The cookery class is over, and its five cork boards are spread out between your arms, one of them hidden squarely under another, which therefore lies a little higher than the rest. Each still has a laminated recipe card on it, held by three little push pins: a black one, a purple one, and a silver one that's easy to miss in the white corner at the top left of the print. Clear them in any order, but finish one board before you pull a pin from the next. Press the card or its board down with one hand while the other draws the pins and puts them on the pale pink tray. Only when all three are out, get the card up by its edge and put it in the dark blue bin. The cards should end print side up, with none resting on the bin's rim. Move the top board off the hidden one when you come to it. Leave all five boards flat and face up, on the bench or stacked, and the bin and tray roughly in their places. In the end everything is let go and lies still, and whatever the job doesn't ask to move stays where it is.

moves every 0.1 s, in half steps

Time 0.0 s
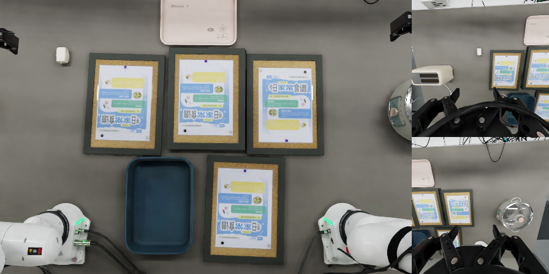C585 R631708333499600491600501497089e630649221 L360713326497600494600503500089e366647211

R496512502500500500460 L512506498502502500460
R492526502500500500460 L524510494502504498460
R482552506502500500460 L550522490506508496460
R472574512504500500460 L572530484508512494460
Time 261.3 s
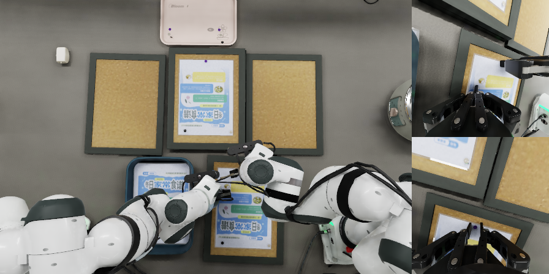C585 R537812246500600501597500526027e602654222 L516812225542590508589457518000e423670207

R498512494 L496512500
R498508498 L496512500
R498504500498500500474 L496512500
R498504498498500500474 L496512500
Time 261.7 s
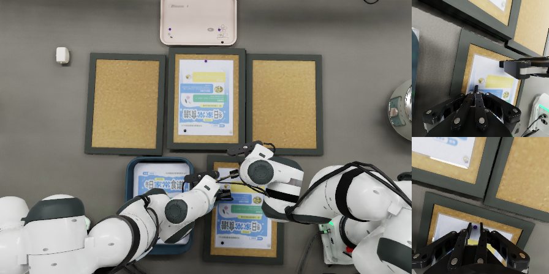C585 R537813246500600501597500526026e601655223 L516812225542590508589457518000e423670207

R498504498498500500475 L496512500
R502506498498500498491 L496512500
R502506498498500498491 L496512500
R502506498498500498491 L496512500
R502506498 L496512500
R502506498 L496512500
R502506498 L496512500
R502506498 L496512500
R502506498 L496512500
R502506498 L496512500
R502506498 L496512500
R502506498 L496512500
R502506498 L496512500
R502506498 L496512500
R502506498 L496512500
R502506498 L496512500
R502506498 L496512500
R502506498 L496512500
R502506498 L496512500
R502506498 L496512500
R502506498 L496512500
R502494498 L496512500
R502482498 L496512500
R502464498 L496512500
R502448498 L496512500
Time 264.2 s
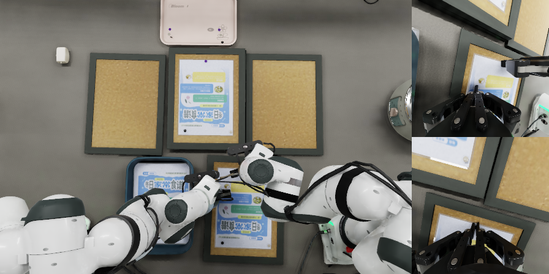C585 R536813246500600500597500525009e602654223 L516812225542590508589457518000e423670207

R500430502 L496512500
R500414504 L496512500
R496408530506494502491 L496512500
R494408558510492502491 L496512500
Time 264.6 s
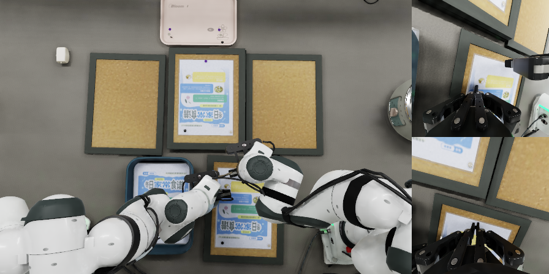C585 R535806247499600498597501525009e605652219 L516812225542590508589457518000e423670207

R498424562510492502491 L496512500
R496442574510494502491 L496512500
R492458582508494502491 L496512500
R487466594510492502491 L496512500
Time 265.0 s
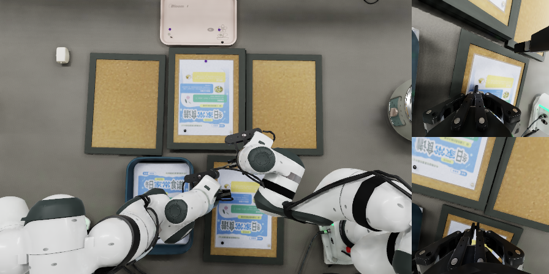C585 R533800257497600502596502527009e607651218 L516812225542590508589457518000e423670207

R490472580508492500491 L496512500
R486478584508490500491 L496512500
R482484586508490500491 L496512500
R477486598508490502491 L496512500
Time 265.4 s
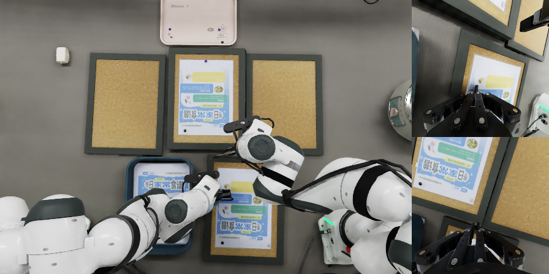C585 R531799268496600506596502529009e607652221 L516812225542590508589457518000e423670207

R482486582506492502491 L496512500
R480488586506490502491 L496512500
R478486592508490502491 L496512500
R473484602510490502491 L496512500
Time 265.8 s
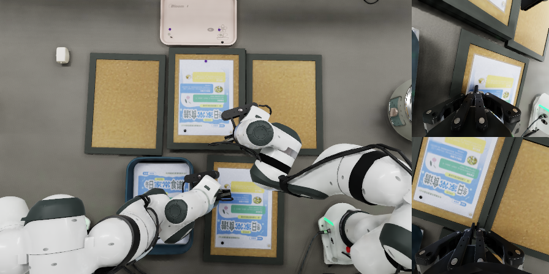C585 R529799280495600509595502531009e605655227 L516812225542590508589457518000e423670207

R476484584508490502491 L496512500
R476484586508490502491 L496512500
R474484590508490502491 L496512500
R471480602510490504491 L496512500
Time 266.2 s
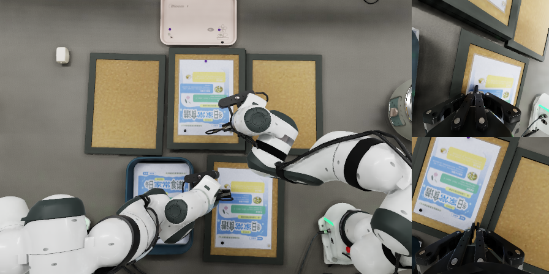C585 R527800291493599511594503533009e603658233 L516812225542590508589457518000e423670207

R478480586508492502491 L496512500
R476480590508490504491 L496512500
R476480592510490502491 L496512500
R471478602510490504491 L496512500
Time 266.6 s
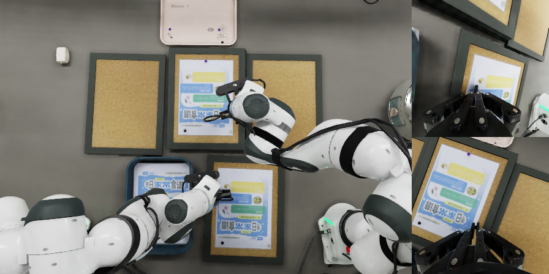C585 R524800301492599514594503535009e601661237 L516812225542590508589457518000e423670207

R476478586510492502491 L496512500
R474480590510490504491 L496512500
R473480594510490502491 L496512500
R469476604510490504491 L496512500
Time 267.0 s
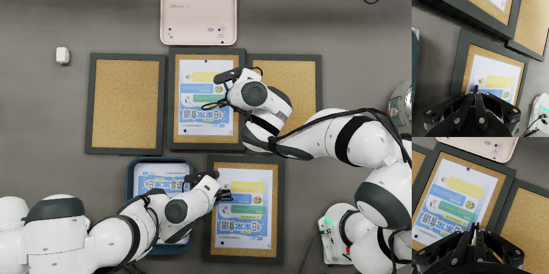C585 R522801314490598517593503537009e599666243 L516812225542590508589457518000e423670207

R474476588508490504491 L496512500
R474476592508490502491 L496512500
R473476594510490502491 L496512500
R471474604510490502491 L496512500
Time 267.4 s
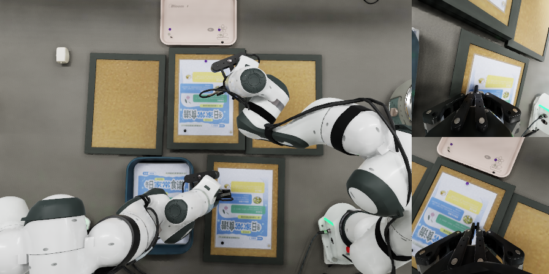C585 R519801326487597520592504540009e598671248 L516812225542590508589457518000e423670207

R476472586508492502491 L496512500
R476472590508492502491 L496512500
R473472594508492502491 L496512500
R471470604510490502491 L496512500
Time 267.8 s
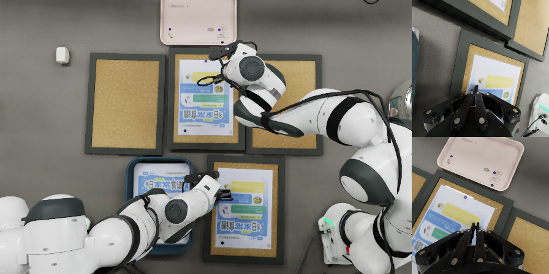C585 R516801338485596523591504542009e597677253 L516812225542590508589457518000e423670207

R474470588508492502491 L496512500
R474472592508492502491 L496512500
R471472594508492502491 L496512500
R469470604510490502491 L496512500
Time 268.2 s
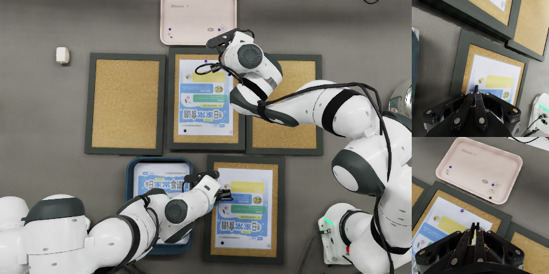C585 R514802349484595526590504544009e595683258 L516812225542590508589457518000e423670207

R474468588508492502491 L496512500
R472470592508492504491 L496512500
R471470598508492504491 L496512500
R467468606510492504491 L496512500
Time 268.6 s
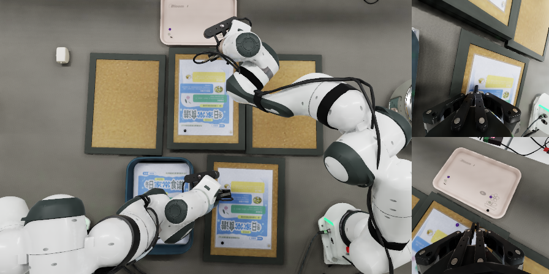C585 R511802361482594529589503546009e594691262 L516812225542590508589457518000e423670207

R472468590508492504491 L496512500
R468476592508492506491 L496512500
R468480592506492506491 L496512500
R468482588506492506491 L496512500
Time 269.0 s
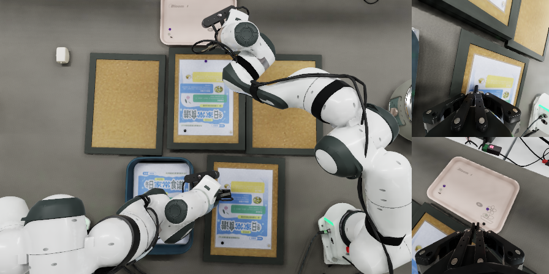C585 R510804372481593532587501549009e592702266 L516812225542590508589457518000e423670207

R470492570504494506491 L496512500
R470500550504494508491 L496512500
R472496530502496506491 L496512500
R472492520500496506491 L496512500
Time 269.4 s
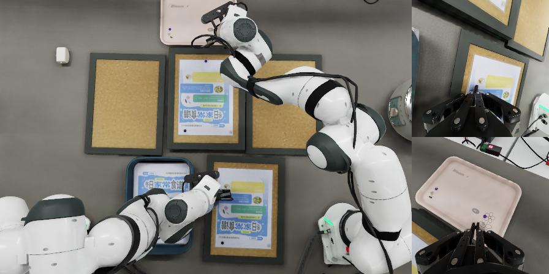C585 R509811378481592533587501549009e591712268 L516812225542590508589457518000e423670207

R474482516500496506491 L496512500
R476478516502496506491 L496512500
R480474514500496506491 L496512500
R482474514502496506491 L496512500
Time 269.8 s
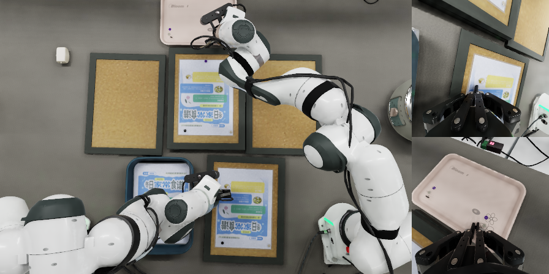C585 R508813379480592533587501549009e590716268 L516812225542590508589457518000e423670207

R482478512500496506491 L496512500
R482484510500496506492 L496512500
R482488510500496506491 L496512500
R484488510500496504491 L496512500
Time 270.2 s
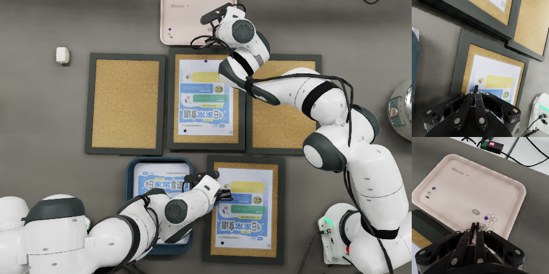C585 R508813379480592533587501549009e590716268 L516812225542590508589457518000e423670207

R484488510500496504491 L496512500
R484486510500496504491 L496512500
R484488508500496504491 L496512500
R486488508500496504491 L496512500
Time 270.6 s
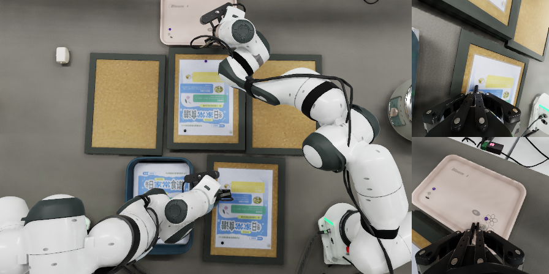C585 R508813380480592534587501549009e590716268 L516812225542590508589457518000e423670207

R486486506500496504491 L496512500
R486486506500496504491 L496512500
R486486506500496504491 L496512500
R486486506500496504491 L496512500
R486486506500496504491 L496512500
R486486506500496504491 L496512500
R486486506500496504491 L496512500
R486486506500496504491 L496512500
R486486506500496504517 L496512500
R486486506500496504517 L496512500
R486486506500496504517 L496512500
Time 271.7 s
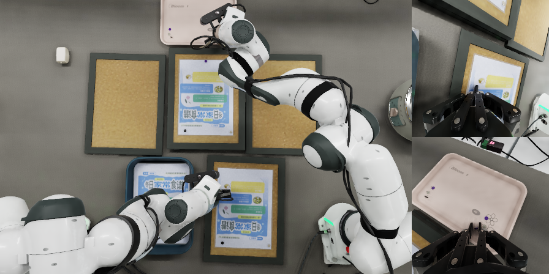C585 R507814379480592534587501549023e590717268 L516812225542590508589457518000e423670207

R484480508500496504507 L496512500
R500500500500500500500 L496512500
L496512500
L496512500
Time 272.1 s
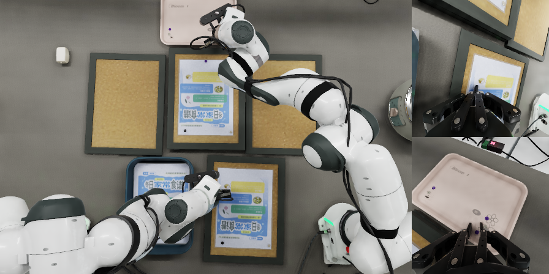C585 R507814379480592534587501550026e589717268 L516812225542590508589457518000e423670207

L496512500
L496512500
L496512500
L496512500
L496512500
L496512500
L496512500
L496512500
L496512500
L496512500
L496512500
L496512500
R500492500 L496512500
R502482498 L496512500
R504464494 L496512500
R506444492 L496512500
R512424482 L496512500
R516406474 L496512500
R520400474 L496512500
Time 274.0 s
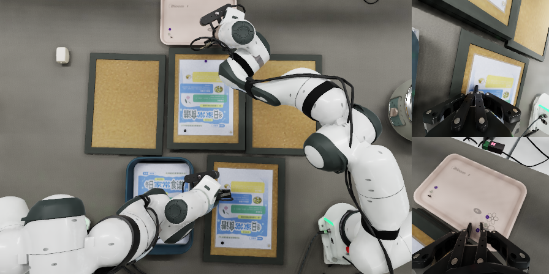C585 R508812378480592533587501550026e590713268 L516812225542590508589457518000e423670207

R522402476 L496512500
R518418482 L496512500
R514436486 L496512500
R508448490 L496512500
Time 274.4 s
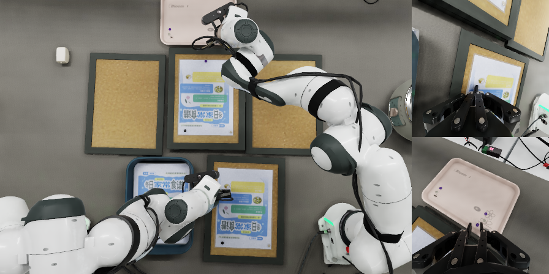C585 R510806376481592533587500550026e592706267 L516812225542590508589457518000e423670207

R506454494 L496512500
R504452498 L496512500
R504450500 L496512500
R502450500 L496512500
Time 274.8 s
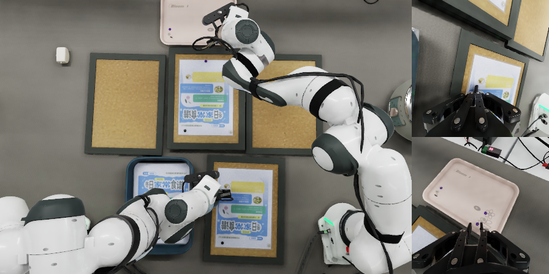C585 R510806375480592533587501550026e592705267 L516812225542590508589457518000e423670207

R502458498 L496512500
R500474498 L496512500
R500492496 L496512500
R498504498 L496512500
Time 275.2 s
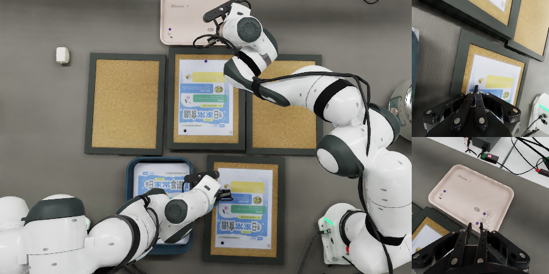C585 R511799375480592534587500550026e593700266 L516812225542590508589457518000e423670207

R496510500 L496512500
R496508502 L496512500
R494506504 L496512500
R494504504 L496512500
R494504504 L496512500
R494504504 L496512500
R494504506 L496512500
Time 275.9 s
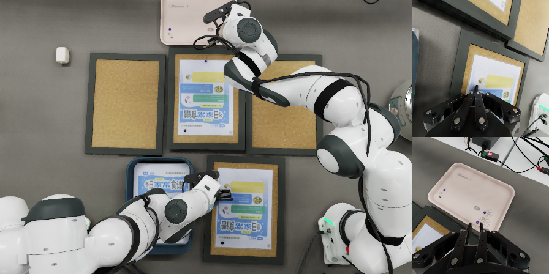C585 R511800374480592533587501550026e593700266 L516812225542590508589457518000e423670207

R494502506 L496512500
R496500508 L496512500
R496500506 L496512500
R498500504 L496512500
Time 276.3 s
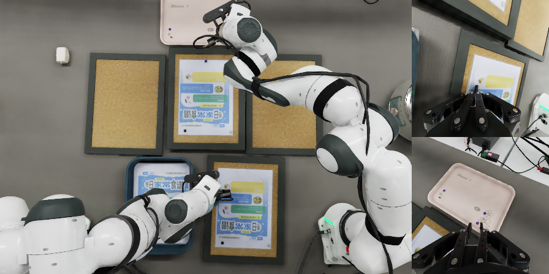C585 R510801375480592534587501549026e593701266 L516812225542590508589457518000e423670207

L496512500
L496512500
L496512500
L496512500
R502492486498502500500 L496512500
R506486474 L496512500
